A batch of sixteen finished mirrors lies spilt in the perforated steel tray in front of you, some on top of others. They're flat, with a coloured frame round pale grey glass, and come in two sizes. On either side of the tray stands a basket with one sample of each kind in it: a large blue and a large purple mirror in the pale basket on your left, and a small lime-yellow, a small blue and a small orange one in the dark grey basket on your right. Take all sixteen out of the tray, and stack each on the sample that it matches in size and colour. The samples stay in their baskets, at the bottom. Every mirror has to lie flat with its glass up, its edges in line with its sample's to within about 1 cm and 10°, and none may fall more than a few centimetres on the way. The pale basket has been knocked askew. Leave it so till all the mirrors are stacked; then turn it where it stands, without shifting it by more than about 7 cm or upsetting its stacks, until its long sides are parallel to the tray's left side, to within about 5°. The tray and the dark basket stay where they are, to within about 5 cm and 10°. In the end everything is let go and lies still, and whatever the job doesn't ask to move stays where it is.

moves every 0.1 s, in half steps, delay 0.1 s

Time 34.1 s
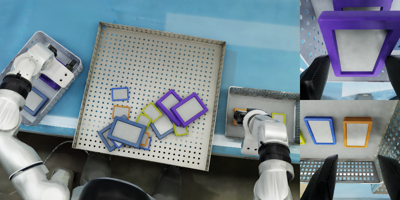C579 R570728283509595531401504517050e558656233 L423725322475594522437501422065e425662269

L490506494
L492506494
L493506496
L495504497
L495502497
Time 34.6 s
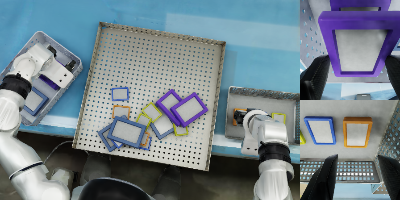C579 R570728283509595531401504517050e558656233 L422726321474594521438501421065e424662269

hold
hold
L501518498
L503536497
L504538499
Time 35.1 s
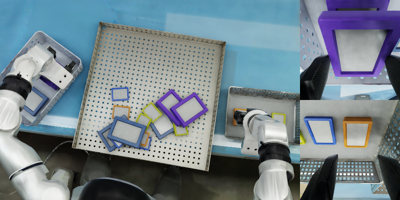C579 R570728283509595531401504517050e558656233 L423729320474595520438500422065e425664270

L501530504
L497518505
L497514503
L499506502
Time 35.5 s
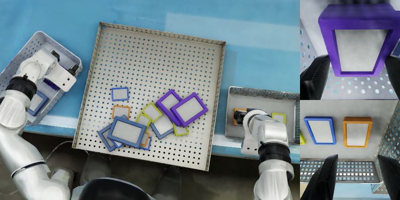C579 R570728283509595531401504517050e558656233 L423734320475595520438500421065e426666270

hold
hold
hold
L499500502501500502514
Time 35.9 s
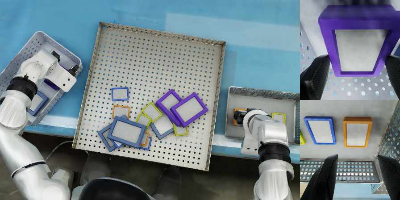C579 R570728283509595531401504517050e558656233 L423734320475595520438500421065e426667270

L499500502500500500514
L498500501500500500510
hold
hold
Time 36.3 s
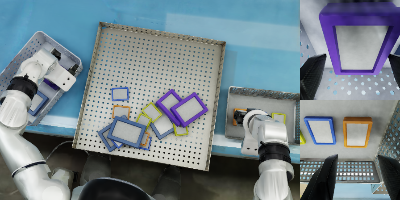C579 R570728283509595531401504517050e558656233 L423734321474594520438500421078e426667270

hold
hold
L500488500
L500476500
L504454499
